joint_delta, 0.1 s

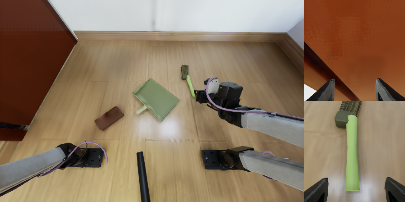R joints 12 81 25 19 4 2, 353 -288 89, 79 10 -60, 13 -99 0, 61. L joints 41 77 70 -22 -48 -4, 202 689 340, -4 94 -33, 95 -6 -30, 44. Camera 64 3 567, 42 1 -91, 1 -100 0

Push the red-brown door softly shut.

R495493514481489497499 L498492501484485487501
